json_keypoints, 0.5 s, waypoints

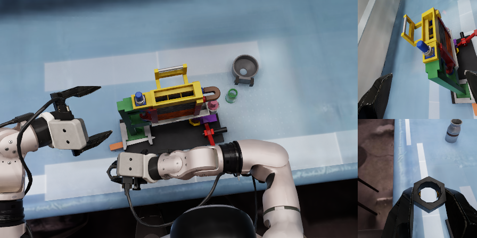R 205 171 144, 8 86 -50, 100 -10 0, 30. L 297 167 315, 41 -76 -51, -85 -11 -52, 83. Camera 86 37 952, 28 -3 -96, -10 -100 0
{"right": {"points": [194.7, 68.1, 204.2, 179.6, 173.7, 143.9, 229.8, 168.8, 143.7]}, "left": {"points": [248.6, 258.1, 375.9, 253.7, 161.2, 288.6, 340.8, 172.4, 341.7]}}

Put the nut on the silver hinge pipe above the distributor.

{"right": {"points": [255.5, 19.7, 342.6, 277.6, 123.1, 285.1, 296.6, 117.1, 285.0]}, "left": {"points": [250.1, 258.8, 377.2, 255.4, 162.3, 289.2, 343.0, 173.6, 343.1]}}
